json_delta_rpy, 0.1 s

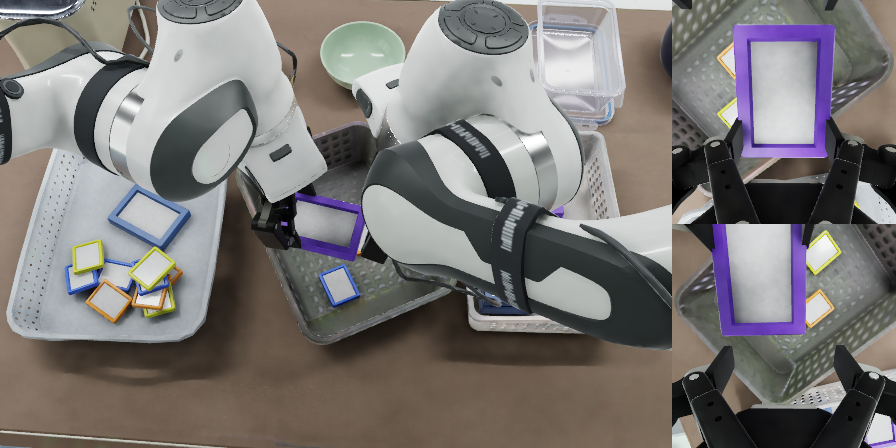R 405 -17 150, 4 19 -98, 98 -21 0, 87. L 406 78 145, -2 -18 -98, -98 18 -2, 66. Camera 11 -2 858, 48 4 -88, 8 -100 -1

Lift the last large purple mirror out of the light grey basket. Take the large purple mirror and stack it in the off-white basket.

{"right": {"position": {"x": -0.2, "y": 1.3, "z": 0.4}, "rotation": {"roll": 0.1, "pitch": -0.1, "yaw": 0.3}}, "left": {"position": {"x": 0.0, "y": -1.5, "z": -0.1}, "rotation": {"roll": 0.0, "pitch": 0.0, "yaw": -0.4}, "grip": 0.57}}
